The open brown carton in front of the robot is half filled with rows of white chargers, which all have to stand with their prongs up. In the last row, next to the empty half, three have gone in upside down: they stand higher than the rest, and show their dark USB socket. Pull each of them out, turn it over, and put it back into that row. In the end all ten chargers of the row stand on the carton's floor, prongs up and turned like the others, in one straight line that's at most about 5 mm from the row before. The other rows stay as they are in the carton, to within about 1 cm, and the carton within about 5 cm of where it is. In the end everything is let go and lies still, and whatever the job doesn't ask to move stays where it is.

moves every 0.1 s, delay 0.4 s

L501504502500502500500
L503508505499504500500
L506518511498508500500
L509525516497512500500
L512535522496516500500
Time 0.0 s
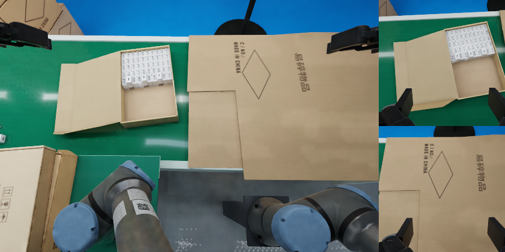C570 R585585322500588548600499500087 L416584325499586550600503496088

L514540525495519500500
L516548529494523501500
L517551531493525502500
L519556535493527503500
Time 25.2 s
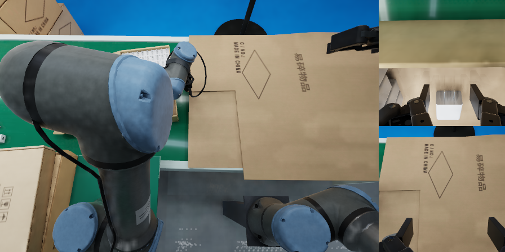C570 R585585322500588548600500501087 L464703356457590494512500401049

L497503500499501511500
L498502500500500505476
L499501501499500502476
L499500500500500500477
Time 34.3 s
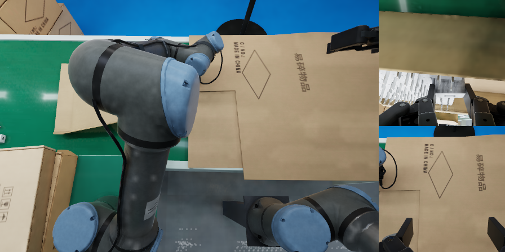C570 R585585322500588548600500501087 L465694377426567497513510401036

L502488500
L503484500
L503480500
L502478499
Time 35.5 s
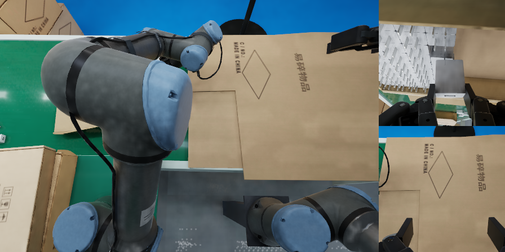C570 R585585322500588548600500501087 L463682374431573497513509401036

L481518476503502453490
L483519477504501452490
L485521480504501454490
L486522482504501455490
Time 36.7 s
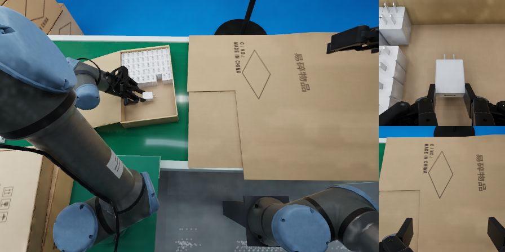C570 R585585322500588548600500501087 L449700354564576508512500401036

L500502500500500500515
L500500500500500500515
L502500500499500504515
L503499500499500507510
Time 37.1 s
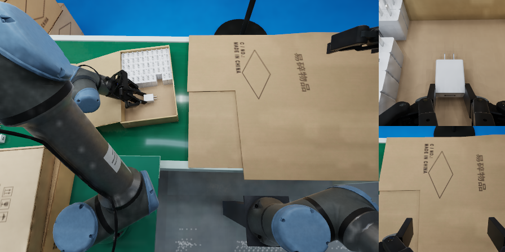C570 R585585322500588548600500501087 L449704354567574508513500401036

L507497501498500516500
L509496502498500522500
L513496502496500530500
L514498502496500534500
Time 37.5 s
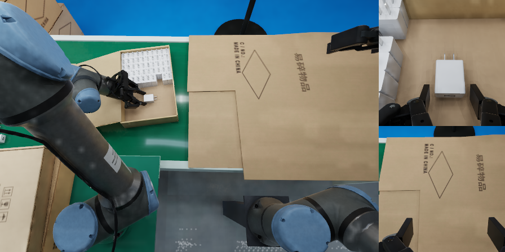C570 R585585322500588548600500501087 L450704354565575508513499401050

L515498503495501537500
L516498504496501539500
L515498504496500538500
L516499503496500537500
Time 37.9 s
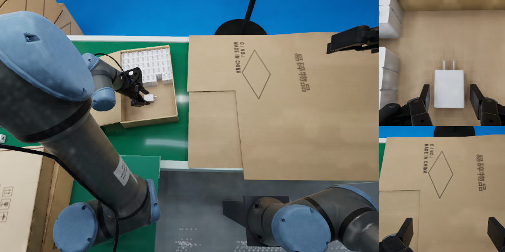C570 R585585322500588548600500501087 L453704354541591504513499401050

L513499503496500532500
L513499502496500529500
L508499501498500520500
L507499501498500514500
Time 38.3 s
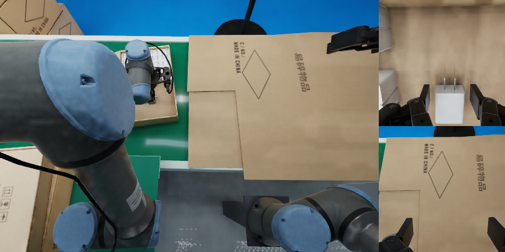C570 R585585322500588548600500501087 L459703355488599498513500401050

L502500501499500506500
L502500501500500503500
hold
hold
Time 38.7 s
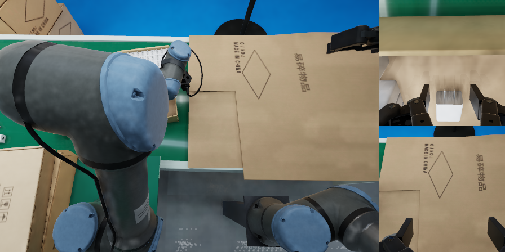C570 R585585322500588548600500501087 L463703356460591495512500401050

hold
hold
L499500500499500503474
L498501500499501506474
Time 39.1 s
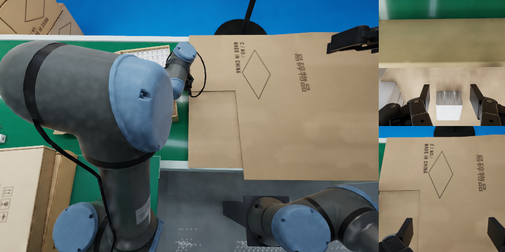C570 R585585322500588548600500501087 L463703356458590494513500401050

L497503500499501511475
L496505500499502514490
L497504500498501513500
L497504500498501510500
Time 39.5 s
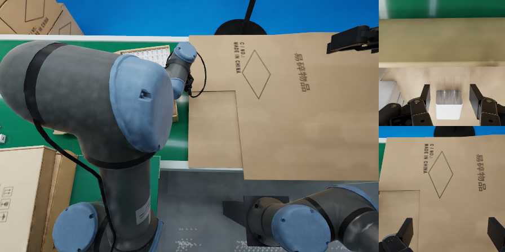C570 R585585322500588548600500501087 L463703356456589494512500401042

L499502500499501505476
L499502500500501503476
L500500500500500500477
L499501499500500500486
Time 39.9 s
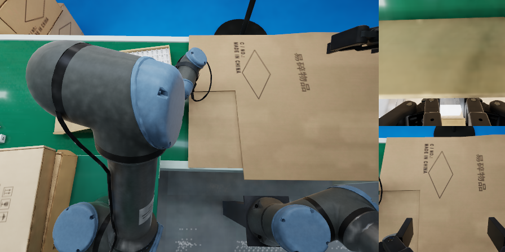C570 R585585322500588548600500501087 L462704356442581493511500401024

L500497499500500499486
L500494499500500499486
L501487500501500492490
L501482500501500486490
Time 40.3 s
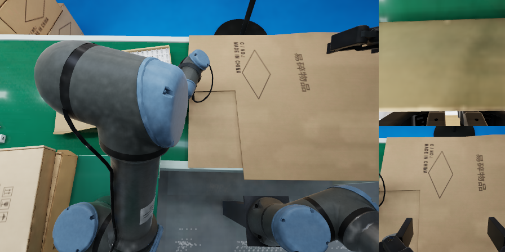C570 R585585322500588548600500501087 L462705356440579494510500401014

L502477503503499474490
L504477504503499468490
L504479508505499459490
L505481511505500456490
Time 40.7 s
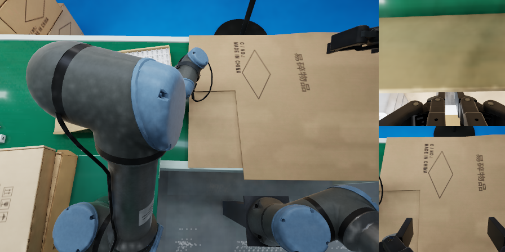C570 R585585322500588548600500501087 L462701356447584494510500400014

L505486514506499452490
L506491515506499451490
L505497515506499452490
L504498516506499454490
